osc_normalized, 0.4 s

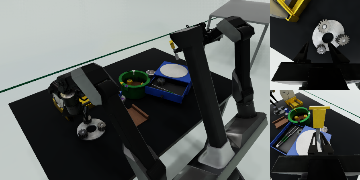R 418 -294 213, 64 65 -42, 71 -70 0, 10. L 424 374 69, 17 -14 -98, -66 -75 0, 60. Camera -218 593 694, 61 -53 -59, -66 -75 0

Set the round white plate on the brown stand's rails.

[0.000, 0.000, 0.000, 0.000, 0.000, 0.000, 1.00, 0.004, -0.001, -0.043, 0.001, 0.001, 0.001, -0.29]
